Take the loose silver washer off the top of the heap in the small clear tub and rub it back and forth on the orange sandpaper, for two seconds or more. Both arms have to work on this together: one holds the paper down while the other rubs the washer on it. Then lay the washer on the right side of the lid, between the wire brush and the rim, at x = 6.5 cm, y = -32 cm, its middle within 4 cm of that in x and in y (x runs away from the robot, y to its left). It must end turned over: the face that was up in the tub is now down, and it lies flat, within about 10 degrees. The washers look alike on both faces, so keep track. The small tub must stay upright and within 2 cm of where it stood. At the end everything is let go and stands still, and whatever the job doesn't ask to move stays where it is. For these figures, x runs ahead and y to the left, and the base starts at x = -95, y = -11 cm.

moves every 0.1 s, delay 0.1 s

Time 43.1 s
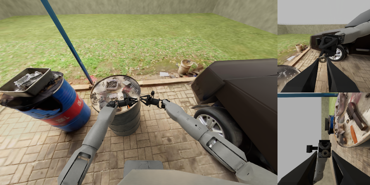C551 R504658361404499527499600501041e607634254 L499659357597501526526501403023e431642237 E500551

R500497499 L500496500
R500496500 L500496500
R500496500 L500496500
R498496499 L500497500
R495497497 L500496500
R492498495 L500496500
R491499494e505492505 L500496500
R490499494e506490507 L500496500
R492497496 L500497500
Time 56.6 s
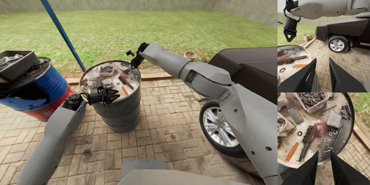C551 R484618416457587525551500586033e570569313 L467604333589520541542500409036e393630212 E500551

R498506498 L500504500
R500506499 L500504500
R500505500 L500504500
R500504500 L500504500
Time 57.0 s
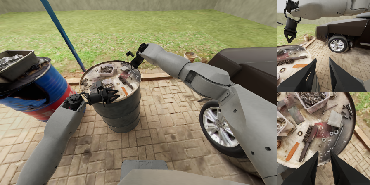C551 R483619415457587525551500586033e570569313 L467604333589520541542500409036e393630212 E500551

R500504500 L500504500
R500504500 L500504500
R500504500 L500504500
R500504500 L500504500
R500504500 L500504500
R500504500 L500504500
R500504500 L500504500
R500504500 L500504500
R500504500 L500504500
R503505494500501500467 L497505506499500502500
R505505488500502500467 L495506511499501504500
R509507475499504501481 L492506520498501508500
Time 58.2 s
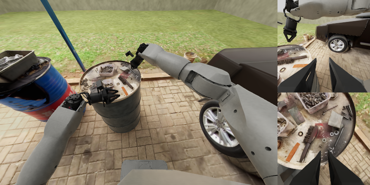C551 R481618412456586526550500586000e573570313 L467605334589522541542500409036e391628215 E500551

R517510470499507500500 L488506528497501511500
R519510473499505499500 L489503525497501510500
R520505474500505498500e541483497 L487501527498501510500
R518495473502506500500 L488504528497502511500
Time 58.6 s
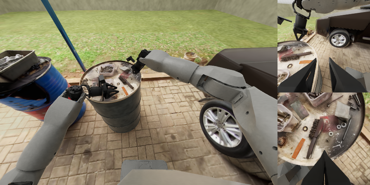C551 R487624400459587527558502581000e587570311 L463607344585536538540501409036e386622226 E500551

R517495469502506500500 L488505530496502512500
R513501478500504500500e526493495 L488499525499500509500
R513510475499504499500e523498494 L488499526499500510500
R514506474501506499500 L487504529496501511500
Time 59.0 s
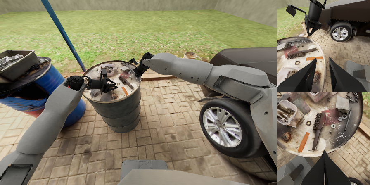C551 R493624391463587532565499576000e600567308 L459608354579549535539503408036e383615238 E500551

R507499466500505502500 L487507532495502513500
R504507469499506501500 L482501541496501514500e496475545
R502516472499506500500e512499496 L481500543496502516500e498471549
R497516476499505500500e506492500 L482501543496502516500e501472548
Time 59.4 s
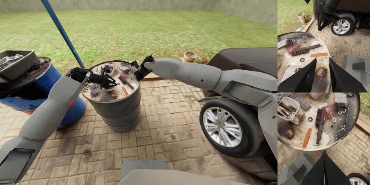C551 R494624379464587535571501570000e606569306 L456611363573562529535502407036e382608249 E500551

R488506482501505499500 L485505547495502518500e508472555
R478497491503506501500 L488506552494502520500e515470561
R477505488501504501500 L492505550494502519500e517472558
R477512485499503501500 L500507552494502520500e525472563
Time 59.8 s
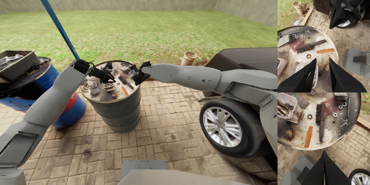C551 R489624373467586539577500564000e604568306 L452613373563574524533503406036e383601261 E500551

R478515485499505500500e483506506 L509509554493502522500e533472567
R479513487500505500500e482504506 L513510554494502522500e536472566
R477509488501504500500 L518511555493502522500e543471568
R476506490501504500500 L522511556493503523500e549468569
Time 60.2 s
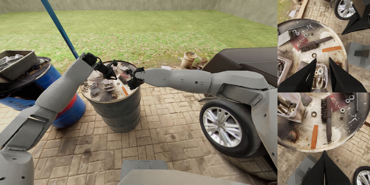C551 R481629368471587541581500558000e598570308 L454618384550585518531502405036e390595275 E500551

R479509489500504500500 L524511555493503522500e552467567
R481514490499503501500 L527511555493503523500e559465566
R484515494500503500500 L529511556494503523500e565464565
R487515497500503500500 L529509553494503522500e569464561
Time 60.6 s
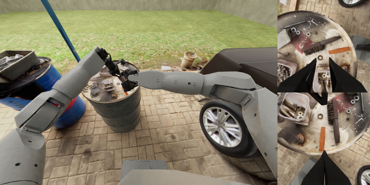C551 R473630364472586542584500554000e592572309 L459623396533594511529501404036e403588291 E500551

R490515501 L529510551495503520500e574466556
R492517504 L530511549495503518500e580469550
R494515505 L526510540496502515500e573475540
R495514505 L525516534497502512500e571482531
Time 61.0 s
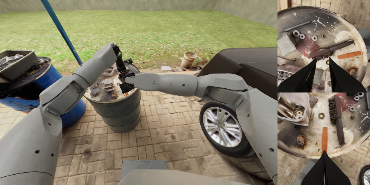C551 R471635366473586542585501553000e588575310 L466628410515599505527500404036e423579304 E500551

R495513504 L524520528498502509500e569488524
R496511503 L521518520498501505500e555493516
R497509502 L517519513e543499510
R498507502 L514517508
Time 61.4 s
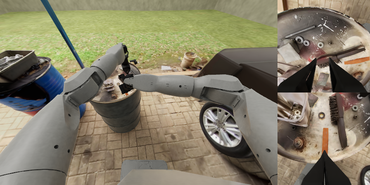C551 R469637366473586542585501553000e586576310 L472634417507600501526499403036e441575311 E500551

R499506502 L509515504
R499505501e498510498 L505514503
R499505501e499510498 L503513502
R500506500 L503512501
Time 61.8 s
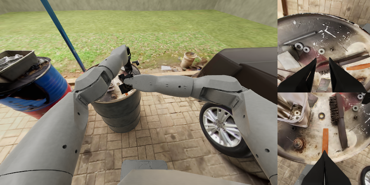C551 R468638367472586542585501553000e586577309 L473638419507600501526500403036e449575312 E500551

R501504501 L504511500
R500503501 L505511500
R500504501 L505509500
R500504501 L504509500
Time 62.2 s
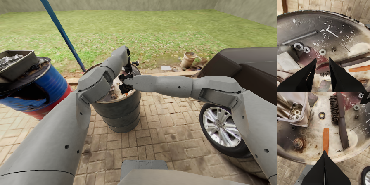C551 R469638367473586543585501553000e585578309 L474640419507600502526500403036e452575312 E500551

R500504500 L502509500
R500504499 L502508499
R500504500 L502506499
R500504500 L502506499
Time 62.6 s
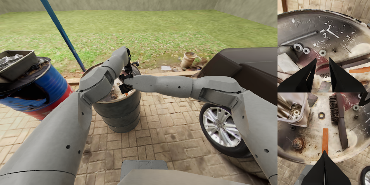C551 R469638367473586543585501553000e585578309 L474641420507600502526500403036e453575312 E500551

R500504500 L502506499
R500504500 L502506499
R500504500 L502505499
R500504500 L501505499
R500504500 L501505499
R500504500 L501505500
R500504500 L501504500
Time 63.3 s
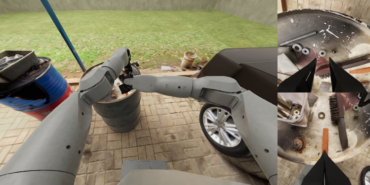C551 R469638367473586543585501553000e585578309 L474641419507600501526500403036e453575312 E500551

R500504500 L501504500
R500504500 L500504500
R500504500 L499504500
R500504500 L499504500
R500504500 L500504500
R500504500 L500504500
R500504500 L500504500
R500504500 L500504500
R500504500 L500504500
R500504500 L500504500 B506499500
R500504500 L500504500 B511499499
R500504500 L500504500 B516499500
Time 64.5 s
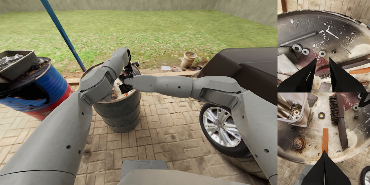C551 R469638368473586543585501553000e585578310 L474641420507600501525500403036e453575313 E500551

R500504500 L500504500 B519499500
R500504500 L500504500 B520499500
R500504500 L500504500 B520499500
R500504500 L500504500 B519499500
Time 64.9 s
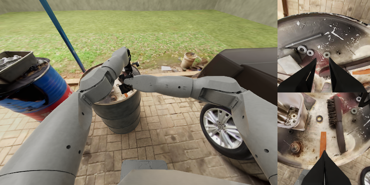C551 R472637370473586543586501552000e588577311 L478641422507600501524500403036e456575316 E500551

R500504500 L500504500 B519499500
R500505500 L500504500 B514499500
R500504500 L500504500 B510499500
R500504499 L500504500 B505499500
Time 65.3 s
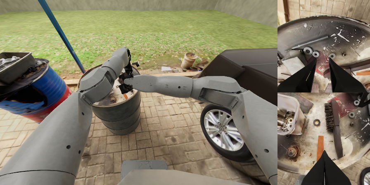C551 R474640367473586543585501552000e590580308 L479644419507600501525500403036e458578312 E500551

R500504500 L500504500
R500505500 L500505500
R500504500 L500504500
R500505496499500499500 L501504496
R501505492 L501505493501499500500
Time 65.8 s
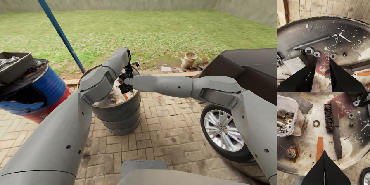C552 R471640368473586542584500554000e588580312 L476643420507600502527500404036e453578313 E500551

R501506486497500498500 L500506487501498500500
R500507481496500498500 L495509482500497501500
R500506487497500498500 L494509487
R500506489498500499500 L496508490500498500500
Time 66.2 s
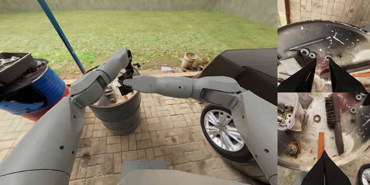C552 R471641363475589539584500554000e588580312 L477643415507600503530501405036e444582310 E500551

R500506489498500499500 L500507491
R500507488497500499500 L503507490
R500507492 L499508494
R500508496 L499508497
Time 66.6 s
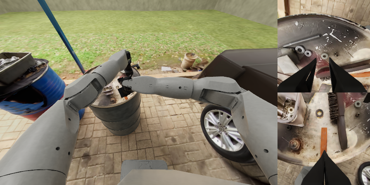C552 R472641359477590537584500554000e588580312 L477644412507600504531501405036e439584308 E500551

R500510497 L500509498500499501500
R500512497e499503501 L499509498
R500512497e499503500 L499508499
R500511499 L499507500
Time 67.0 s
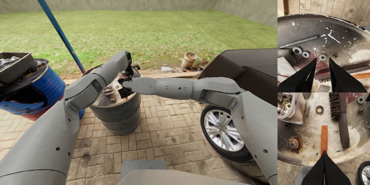C552 R472645358477591535584500554000e588581312 L478645412507600503531501405036e438584308 E500551

R499505501 L499506500
R498504501 L500505500
R498503501 L499505500
R498503500 L499505500
R499503500 L500505500
R499503500 L500505500
R499503501 L500505500
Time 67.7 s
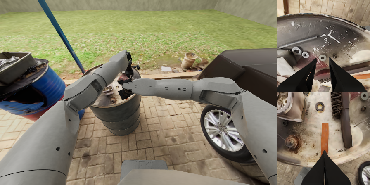C552 R472645358477591536584500554000e588581312 L478645412506600503531501405036e439585308 E500551

R500504501 L500504500
R500504500 L500504500
R500504500 L500504500
R500504500 L500504500
R500504500 L500504500
R500504500 L500504500
R500504500 L500504500
R500504500 L500504500
R500504500 L500504500
R500506500 L499506500499500499500
R500508500500500499500 L497509500
R500510499 L497511500
R500511499 L499512499
R501511500 L501511499
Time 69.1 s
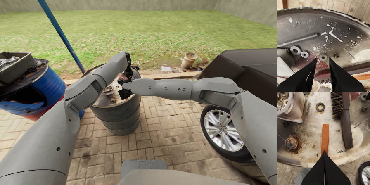C552 R472646358477590536584500554000e588581312 L476647412506600503532501405036e439585308 E500551

R501512499 L502511499
R501511499 L502510498
R500510499 L502509498
R500509499 L501507499
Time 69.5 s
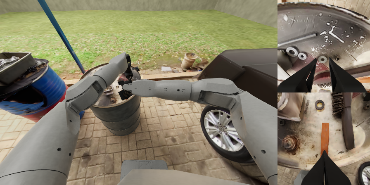C552 R472648358477590536584500554000e588582312 L476650411506600502532500405036e439586307 E500551

R500509499 L500506499
R500509499 L500505500
R501509499e500511497 L500505500
R501508499e500511497 L501505500500499499464
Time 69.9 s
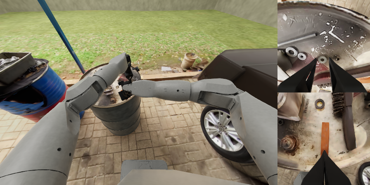C552 R472648358477590537584500554000e588583311 L476650411506600502532500405036e439586307 E500551

R501509498 L501504500500500499464
R502508498 L500505500500500500477
R502508498 L500504500500500500477
R502507499 L500504500500500500477
R501507499 L500504500
R501507499 L500504500
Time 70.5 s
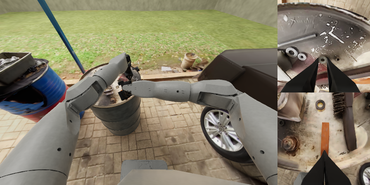C552 R471648358476590537584500554000e588584311 L476650411507600503532500405024e439586307 E500551

R501506499 L500501500
R501506499 L500498500
R501506499 L500487501
R500506499 L500479502
R500506499 L498477503
R500506499 L497480505
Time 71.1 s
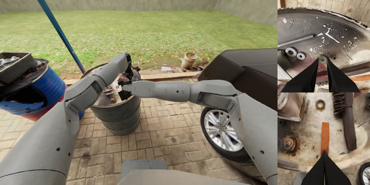C552 R471648358477590537584500554000e587584311 L477645410508600501531499405024e438585308 E500551

R501506499 L498485504
R501506499 L499489502
R500505499 L499490502
R500505499 L498491502
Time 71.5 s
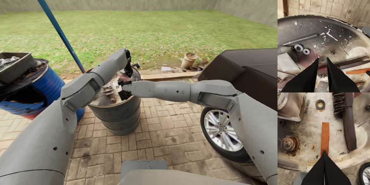C552 R471648358477590537584500554000e587584311 L477640411508600502532499405024e436582308 E500551

R500505499 L498491503
R500505499 L499492502
R500505499 L499492502e495492503
R500505499 L499494502e496493503
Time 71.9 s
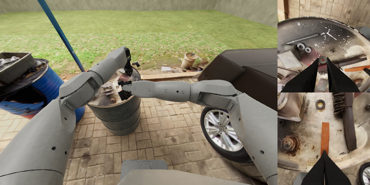C552 R471648358477590537584500554000e587584311 L477638410507600501531499405024e435581309 E500551

R500505499 L498493503
R500505499 L497495504
R500505499 L498499503
R500505499 L499501502
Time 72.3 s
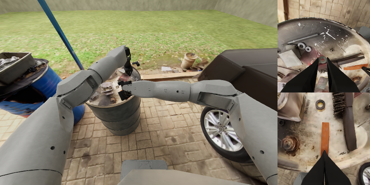C552 R471648358477590537584500554000e587584311 L477636411508600501532499405024e434579309 E500551

R500505499
R500505499
R500505499 L500501502
R499505499 L500502501
R500505499 L500502501
R500505499 L499504500
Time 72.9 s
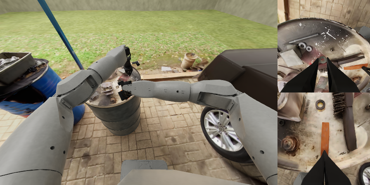C552 R471648358477590537584500554000e587584311 L477635411507600502532499405024e434579309 E500551

R500505500 L500504500
R500505499 L500504500
R500505499 L500504500
R500505500 L498504496
R498505500502499501500 L496504492
R497505501504499503500 L490506484499500501490
R496505502506500504500 L485507478499500502490
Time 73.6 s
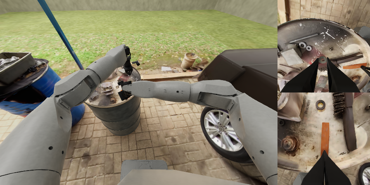C552 R470648358476589539583499555000e588584311 L476633409507600503531501405024e430579307 E500551

R496505502506501505500 L483509474
R496505502506500505500 L482511473499501502490
R496505502506500505500e506518493 L482511473
R496505502506500505500e505520492 L484509473498501502490e470500487
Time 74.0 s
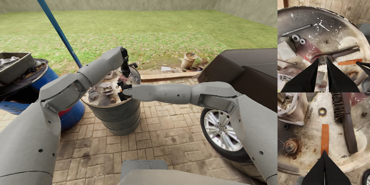C552 R469648359470583547583499555000e589587309 L470633400504600503530502405024e418579302 E500551

R496506501506501505500 L485509473e471497487
R496505502506500505500 L485506475499500502490
R496505502506500505500 L485501478
R497504502506500505500e505520491 L485502477500501501490
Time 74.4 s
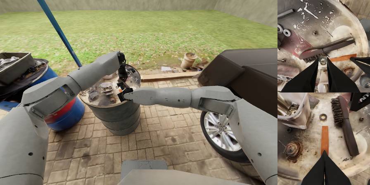C552 R467648360465576555584499554000e590592307 L466635389502600501530500405024e408578297 E500551

R497505502506500505500e504523490 L484507475
R497506501505500505500 L485509475499501502490
R498505500503500503500 L487515477e481501487
R499505500 L489519481e485503489
